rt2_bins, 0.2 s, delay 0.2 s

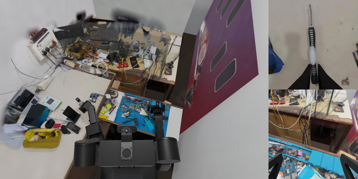R 435 -235 140, 92 0 -40, 0 -100 1, 99. L 442 402 32, 24 35 -90, 80 -60 -2, 13. Camera -86 -17 1314, 49 -3 -87, -2 -100 2

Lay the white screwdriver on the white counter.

0 128 128 128 128 128 128 2 128 128 127 128 128 128 255
